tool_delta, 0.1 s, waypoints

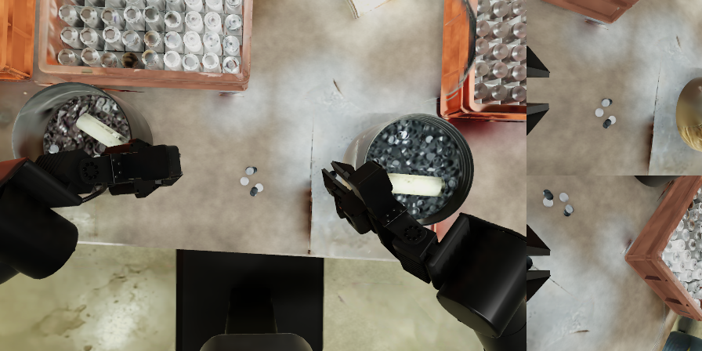R 156 681 -9, -39 77 51, 79 0 61, 14. L -139 690 6, 48 88 6, 12 1 -99, 26. Camera 867, 4 100 -2, 100 -4 0

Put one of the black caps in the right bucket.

R504528477493504510495 L515503533498502502499
